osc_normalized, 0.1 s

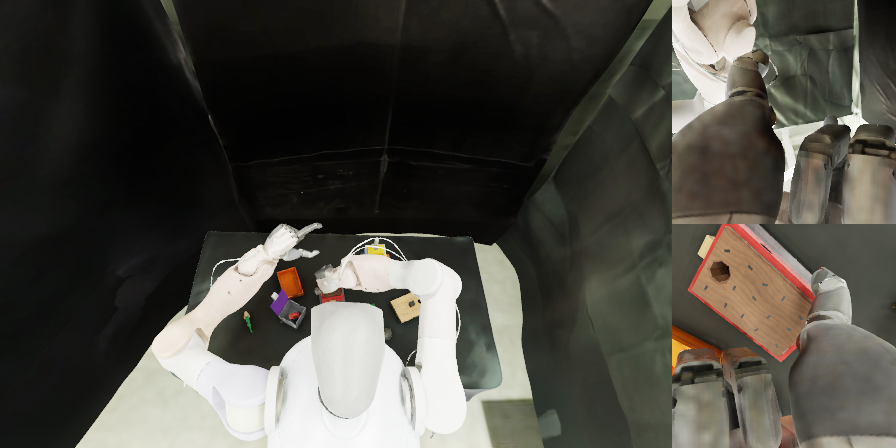R 463 34 78, 51 -9 -85, 6 -99 14, 93, tips -62 -44 199, -60 -156 198, -22 -78 97, -3 -80 91, 16 -85 80. L 497 83 350, 34 -87 -36, 56 -12 82, 81, tips -56 52 198, -55 148 198, -25 78 97, -3 80 93, 15 86 83. Camera -113 10 1352, 56 0 -83, 0 -100 -1

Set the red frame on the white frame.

[-0.001, 0.002, -0.017, 0.000, 0.000, 0.000, -1.00, 0.000, 0.000, 0.000, 0.000, 0.000, 0.000, 0.000, 0.000, 0.000, 0.000, 0.000, 0.000, 0.000, 0.000, 0.000, 0.000, 0.000, 0.000, 0.000, 0.000, 0.000, -0.69, 0.000, 0.000, 0.000, 0.000, 0.000, 0.000, 0.000, 0.000, 0.000, 0.000, 0.000, 0.000, 0.000, 0.000, 0.000]
